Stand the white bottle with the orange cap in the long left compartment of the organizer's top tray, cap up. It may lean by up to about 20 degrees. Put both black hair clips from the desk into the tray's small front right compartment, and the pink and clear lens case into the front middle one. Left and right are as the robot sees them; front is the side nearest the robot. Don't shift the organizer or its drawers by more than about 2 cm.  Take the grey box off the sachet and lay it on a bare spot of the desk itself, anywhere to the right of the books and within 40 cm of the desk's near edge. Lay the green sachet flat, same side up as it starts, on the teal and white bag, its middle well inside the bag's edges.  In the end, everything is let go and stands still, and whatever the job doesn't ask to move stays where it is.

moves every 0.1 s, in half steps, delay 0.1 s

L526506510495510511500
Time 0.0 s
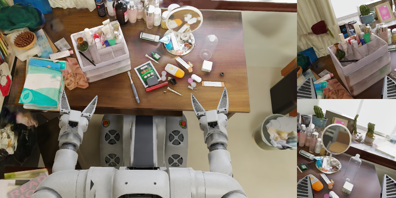C571 R562757346502534594595470509119e522722189 L432762345500538593596526489119e432722182

L551512519490518520500
L576512531486536533491
L591512537481548542491
L592506542484556547490
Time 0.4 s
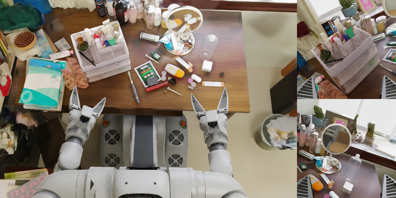C571 R562757346502534594595470509119e522722189 L444767348509548587587539469112e419732194

L585500546490560549495
L582500549492564548492e382518738
L575504551495564546495e424488711
L590516556498568543490
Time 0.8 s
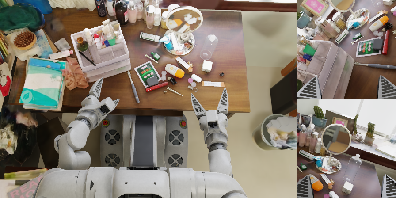C571 R562757346502534594595470509119e522722189 L463772353527563572550555433100e392743238

L587516565503568538493
L586526556499558546491
L577530556502548559494e518396774
L559518569504548564493e534322804
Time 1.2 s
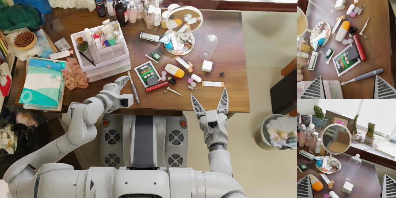C571 R562757346502534594595470509119e522722189 L484780358537576554501558418087e388737272

L543520581505554574500e567274799
L532530584500564585494e599246775
L523534592498572593495e633238743
L521536600495582596493e661246705
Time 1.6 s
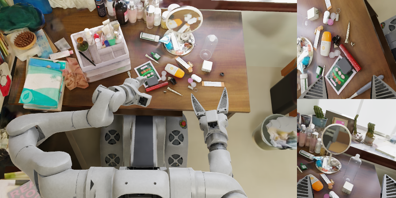C571 R562757346502534594595470509119e522722189 L497787361531585542465551421078e396719307

L520532608493588596500e687262665
L528520610490584583494e695304616
L545504601490574564500e695360568
L553502568491554539500e656418529
